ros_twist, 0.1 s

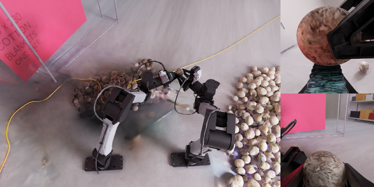R 394 -202 255, 79 61 8, 61 -79 5, 44. L 420 -190 209, 30 -95 11, -87 -32 -38, 23. Camera -166 25 929, 55 0 -84, -4 -100 -2

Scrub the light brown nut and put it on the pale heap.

right_twist: {linear: {x: 0.061, y: -0.146, z: -0.023}, angular: {x: 0.05, y: 0.07, z: -0.27}}
right_gripper: {position: 0.000}
left_twist: {linear: {x: -0.006, y: 0.010, z: -0.006}, angular: {x: 0.00, y: 0.00, z: 0.00}}
left_gripper: {position: 0.000}
